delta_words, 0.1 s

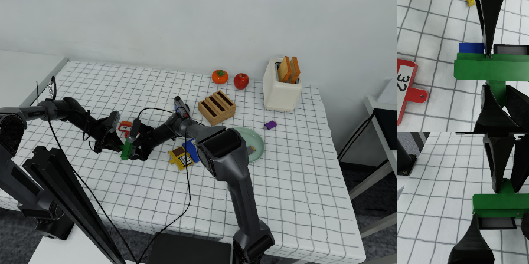R -233 691 461, -76 65 -3, 3 7 100, 55. L -295 696 481, 54 84 -9, -3 -10 -100, 20. Camera 766, 0 78 62, 100 -1 0

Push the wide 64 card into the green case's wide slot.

R up 1 near 3 tipnear 1 tipleft 1 open 5 L right 0 tipaway 0 close 20
